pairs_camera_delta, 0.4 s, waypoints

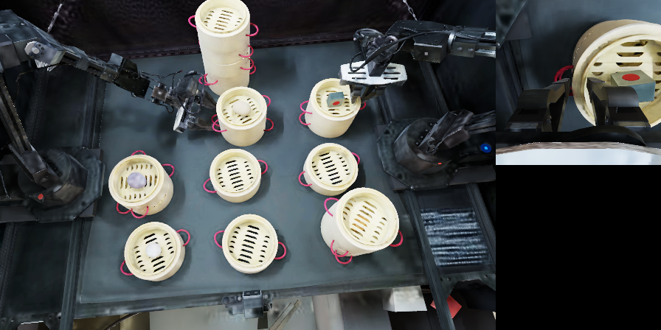R 290 -174 798, -1 36 93, -100 0 -1, 18. L -88 -132 864, 86 32 40, 17 -91 37, 47. Camera 778, -2 -37 -93

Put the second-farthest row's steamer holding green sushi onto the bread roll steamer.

R: rotation rx=+0.0 ry=-0.1 rz=+0.1 grip=-18 | L: rotation rx=-0.1 ry=+0.1 rz=-0.1 grip=-47
